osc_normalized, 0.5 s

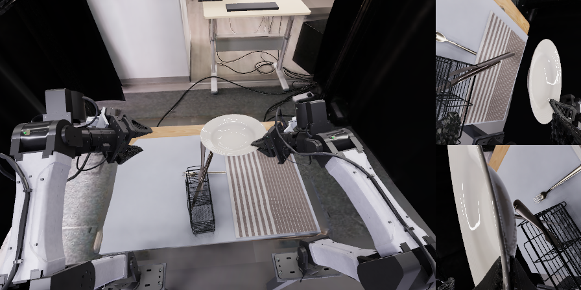R 286 -131 300, 49 65 -58, -45 -38 -81, 7. L 274 188 367, 49 -62 -61, 26 -57 78, 69. Camera -125 11 815, 63 -4 -78, -8 -100 -1

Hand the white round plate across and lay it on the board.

[0.015, 0.257, 0.005, -0.017, 0.035, 0.087, 1.00, -0.008, -0.119, 0.069, -0.150, 0.019, 0.033, -0.35]
